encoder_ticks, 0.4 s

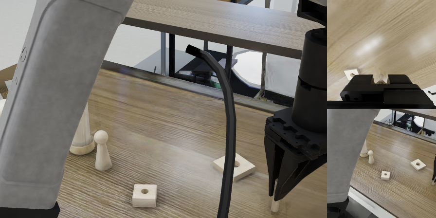R joints -34 115 84 -58 0 -1, 273 -186 40, 1 0 -100, -54 -84 0, 6. Camera -161 -277 402, 74 44 -51, 51 -86 0
1659,3361,3000,1388,2046,2033,6

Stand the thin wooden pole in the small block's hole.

1723,3104,2769,1502,2020,1983,0
